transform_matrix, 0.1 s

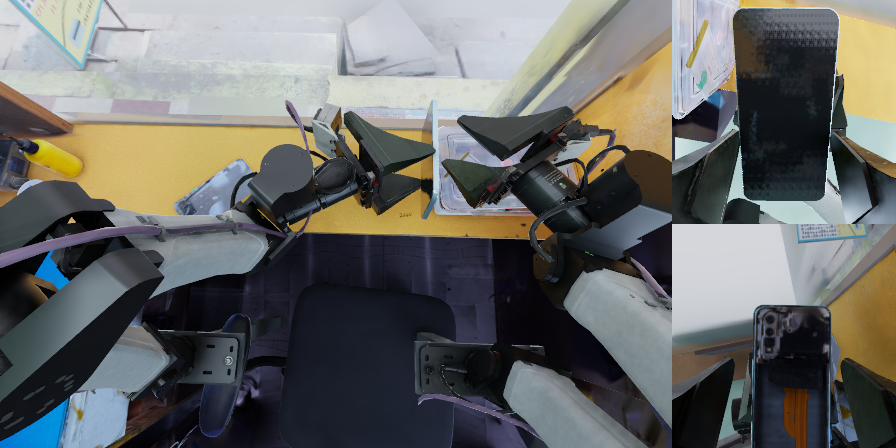R 323 -179 163, 80 57 -19, -19 -6 -98, 87. L 288 -117 161, 49 -87 -6, 20 5 98, 75. Camera 108 -19 578, 22 3 -97, 4 -100 -2
right matrix: 0.568 -0.194 0.800 0.323 -0.821 -0.061 0.567 -0.179 -0.061 -0.979 -0.194 0.163; gripper: 0.087
left matrix: 0.845 0.205 0.494 0.288 0.497 0.045 -0.867 -0.117 -0.200 0.978 -0.064 0.161; gripper: 0.075

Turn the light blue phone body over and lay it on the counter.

right matrix: 0.567 -0.194 0.800 0.323 -0.821 -0.061 0.567 -0.179 -0.061 -0.979 -0.194 0.163
left matrix: 0.849 0.190 0.494 0.288 0.492 0.057 -0.869 -0.117 -0.193 0.980 -0.045 0.165; gripper: 0.034
